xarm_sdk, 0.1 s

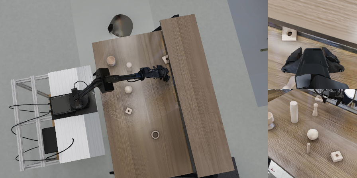R 471 44 43, 45 13 -88, 29 -96 1, 51. Camera 249 -237 1323, 3 18 -98, 98 -22 -1
arm.set_servo_cartesian([471.1, 44.0, 43.5, 179.5, -28.0, 16.8])
arm.set_gripper_position(850)

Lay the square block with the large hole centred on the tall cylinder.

arm.set_servo_cartesian([471.8, 73.0, 50.5, 179.7, -32.4, 16.7])
